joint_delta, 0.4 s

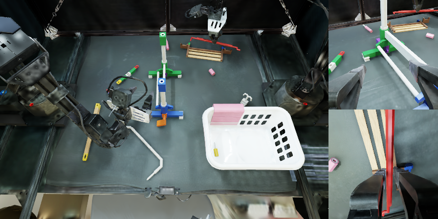R joints -47 14 13 -1 64 -25, 282 -203 79, 0 -3 -100, 94 -33 1, 8. L joints -34 29 28 76 89 -150, -2 86 105, 91 -39 -13, -39 -92 4, 59. Camera -399 -5 674, 50 2 -87, 1 -100 -2

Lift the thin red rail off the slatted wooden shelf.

R412438590509475484492
